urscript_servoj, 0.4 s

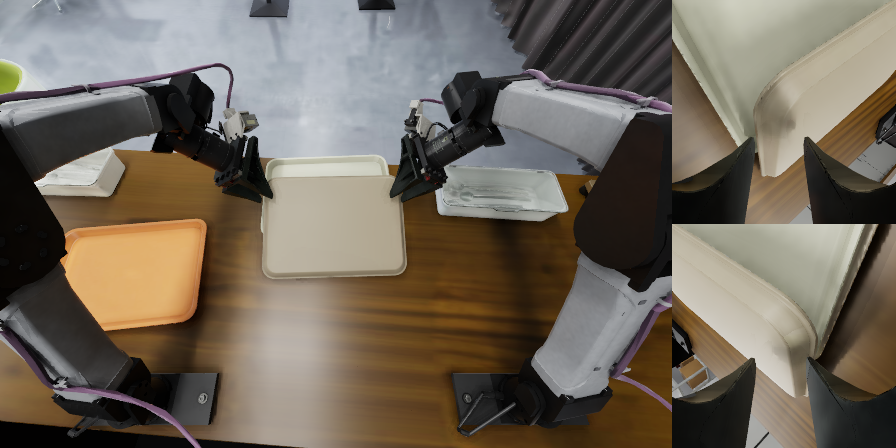R joints 9 123 97 -57 -41 1, 374 -136 80, -3 66 -75, 17 -74 -65, 38. L joints -7 118 89 -51 40 -4, 370 154 82, 5 -65 -76, -13 -76 64, 36. Camera 56 2 552, 46 0 -89, 0 -100 0
servoj([0.1616, 2.1506, 1.6910, -1.0013, -0.7118, 0.0254]) # right
rq_move(144) # right
servoj([-0.1267, 2.0558, 1.5522, -0.8959, 0.6897, -0.0733]) # left
rq_move(149) # left

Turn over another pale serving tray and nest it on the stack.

servoj([0.1647, 2.3702, 1.9567, -1.0720, -0.7703, -0.0052]) # right
rq_move(148) # right
servoj([-0.1079, 2.2363, 1.7350, -0.9334, 0.7686, -0.0480]) # left
rq_move(150) # left
